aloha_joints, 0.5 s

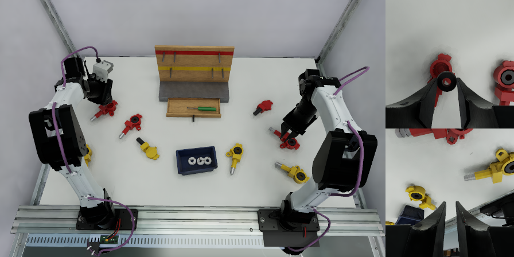R joints -6 94 77 -74 -1 42, 261 -307 125, -1 1 -100, -75 -67 0, 14. L joints 14 107 77 -25 25 31, 450 360 90, 60 -28 -75, -42 -91 0, 30. Camera -174 16 938, 50 0 -87, 1 -100 0
[0.242, 1.863, 1.349, -0.445, 0.433, 0.542, 0.33, -0.107, 1.637, 1.337, -1.284, -0.014, 0.734, 0.15]

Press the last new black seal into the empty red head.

[0.295, 2.007, 1.508, -0.586, 0.627, 0.824, 0.00, -0.107, 1.637, 1.337, -1.284, -0.014, 0.734, 0.14]
